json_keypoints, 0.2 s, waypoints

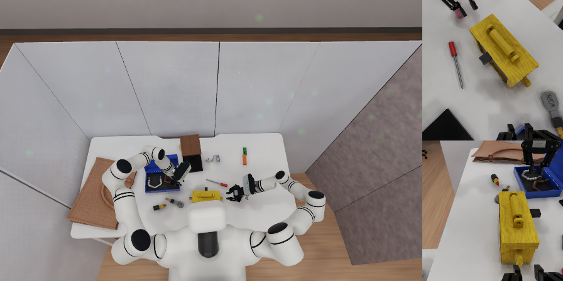R 288 -118 80, 1 72 -70, 100 0 0, 24. L 359 134 107, -5 -26 -96, -82 57 -11, 20. Camera -106 12 1395, 49 -3 -87, -3 -100 2
{"right": {"points": [287.6, -203.6, 164.0, 266.3, -117.7, 80.1, 310.2, -117.8, 80.3]}, "left": {"points": [364.9, 165.8, 222.9, 342.8, 145.8, 104.9, 375.7, 122.9, 109.5]}}

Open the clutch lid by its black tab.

{"right": {"points": [287.6, -203.6, 163.7, 266.2, -117.6, 79.8, 310.4, -117.8, 80.0]}, "left": {"points": [364.3, 136.5, 233.7, 342.6, 123.2, 114.8, 370.9, 95.5, 119.4]}}
